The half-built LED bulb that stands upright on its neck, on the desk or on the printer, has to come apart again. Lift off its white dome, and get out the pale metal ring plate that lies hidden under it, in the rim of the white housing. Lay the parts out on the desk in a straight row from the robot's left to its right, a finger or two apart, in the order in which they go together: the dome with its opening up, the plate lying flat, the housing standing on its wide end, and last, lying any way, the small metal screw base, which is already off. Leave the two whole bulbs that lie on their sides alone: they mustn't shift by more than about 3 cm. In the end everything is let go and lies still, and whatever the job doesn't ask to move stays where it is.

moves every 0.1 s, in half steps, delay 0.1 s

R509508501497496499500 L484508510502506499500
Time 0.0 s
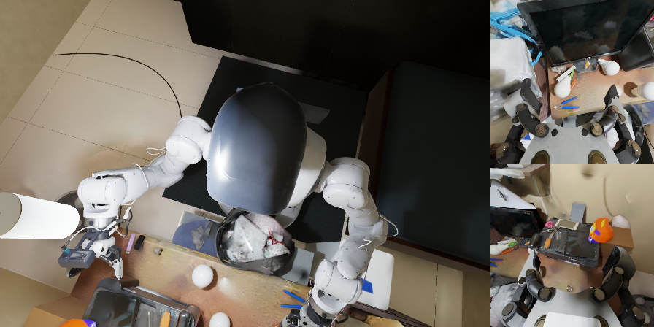C572 R399680224498526403400501503121e421732321 L540709180465558426410500543121e611720265

R518516502497492497500 L471516519501510497500
R525528504496490495500e508508554 L453524529503516497500e518482490
R529532505494488494500e509508567 L444530534505518496500e522476484
R528542507496488495500 L448530533504518492500
R532542506494486496500 L445528536504520494500
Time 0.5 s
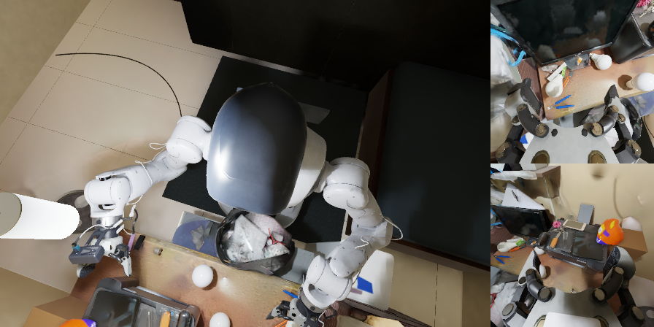C572 R405686224508520402400504493121e424734329 L529715187458561433416502554121e613718263

R536540506494484494500e535514541 L443528537503520497500
R536542506493484492500e537512538 L440530536505520496500e501486478
R518532504498492494500 L463520521503512497500e510478475
R520532503497492492500 L467518520501512496500
R531534504494486494500 L453526529502516495500
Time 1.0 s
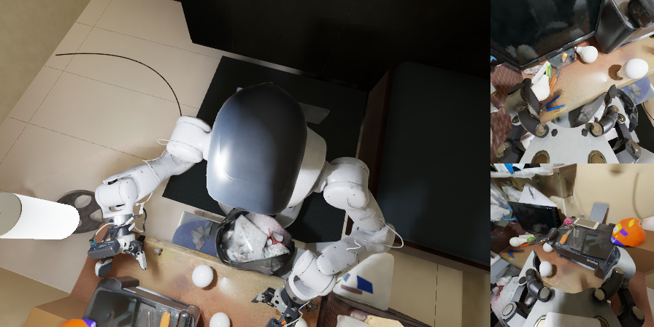C572 R413693225520514403402507480121e432737336 L517721194451564441424503565121e612716259

R535544505493484492500 L441532538504520494500
R522530503497490492500 L464518523503512497500e495490479
R524530502497490492500 L463518521503512497500e496486476
R534534505494486494500 L454524527502516495500
R538544506493484492500 L441532538505520496500
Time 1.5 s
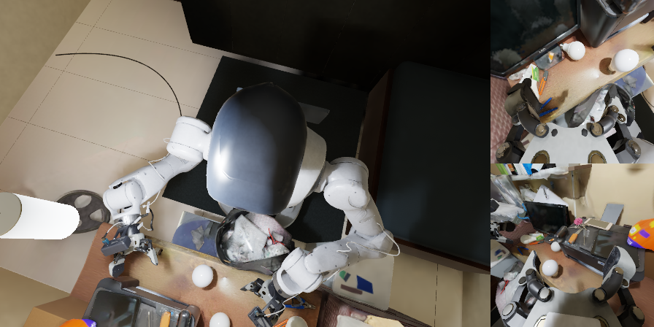C572 R421701226533507406406510468121e439738340 L505728202446568450434503575121e608716255

R522530503496490495500 L464518523503512497500
R524528502498490494500 L465518521503512497500e487494481
R533532503494486494500 L452524527503516497500e479494476
R537542504493484492500 L442532535502520495500
R522530503497492492500e498494524 L464520523501512497500
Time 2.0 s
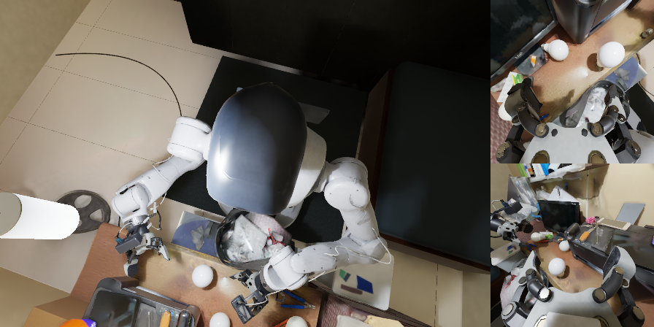C572 R429708228544499410411512456121e444739343 L493734209442571461446502584121e602717251

R522528503497492492500e490492527 L464518523503512497500
R534538505494484496500 L453524529503516497500
R540546505494482494500 L441530538505520496500e462498477
R522530503498490494500 L465520521503512497500e480492479
R518524502498494494500e485492518 L470516517501510497500
